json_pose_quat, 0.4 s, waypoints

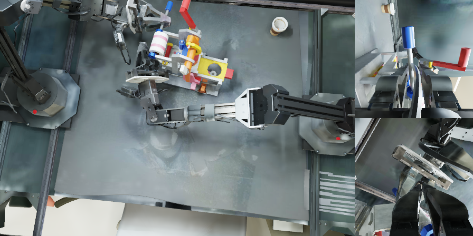R 163 155 140, 95 31 10, -27 59 76, 0. L 235 88 164, -17 -98 -1, 0 -1 100, 11. Camera -196 22 919, 19 1 -98, 9 -100 1
{"right": {"position": [0.163, 0.155, 0.140], "rotation": [0.614, 0.185, 0.645, 0.415], "gripper": 0.000}, "left": {"position": [0.235, 0.088, 0.164], "rotation": [0.702, 0.707, -0.063, -0.060], "gripper": 0.011}}

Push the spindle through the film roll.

{"left": {"position": [0.225, 0.088, 0.164], "rotation": [0.701, 0.708, -0.062, -0.061], "gripper": 0.010}}
